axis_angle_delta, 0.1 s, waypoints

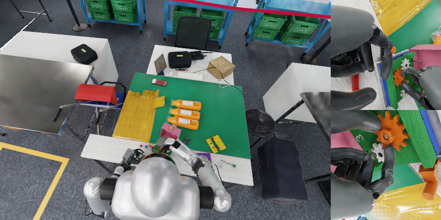R 383 17 42, 2 5 -100, 35 94 6, 21, tips 19 106 114, 9 127 137, -4 97 79, -24 102 82, -45 98 76. L 294 140 119, 27 -96 -9, -95 -25 -19, 17, tips 5 -108 112, -3 -125 139, -11 -95 78, -31 -98 78, -52 -94 71. Camera -85 -23 1341, 54 2 -84, 8 -100 3

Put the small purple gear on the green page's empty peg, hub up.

right position: 0.1 -0.1 2.3; rotation: -0.53 -0.02 -0.84 0.4; gripper: 2.5; thumb: 0.0 0.0 -0.1; index: 0.0 0.0 0.0; ring: 0.0 0.0 0.0
left position: 0.0 0.0 0.0; rotation: 0.57 -0.49 -0.66 0.3; gripper: 2.1; thumb: 0.0 0.0 -0.1; index: 0.0 0.0 0.0
